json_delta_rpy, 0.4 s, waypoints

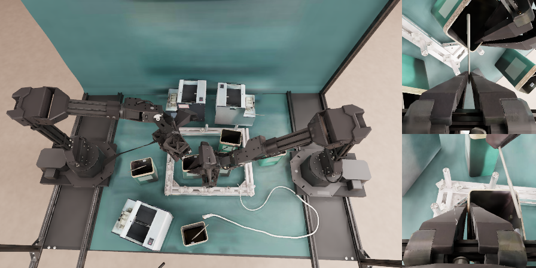R -42 50 121, -10 84 -54, 99 12 1, 2. L -20 95 189, -32 -22 -92, -58 -72 38, 1. Camera -315 4 979, 45 1 -89, 4 -100 1

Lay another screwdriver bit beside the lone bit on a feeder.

{"right": {"position": {"x": 0.3, "y": -0.7, "z": -2.8}, "rotation": {"roll": -0.6, "pitch": -0.2, "yaw": -0.1}, "grip": 0.00}, "left": {"position": {"x": 68.2, "y": 10.9, "z": 47.7}, "rotation": {"roll": -3.9, "pitch": -10.1, "yaw": 2.7}, "grip": 0.00}}
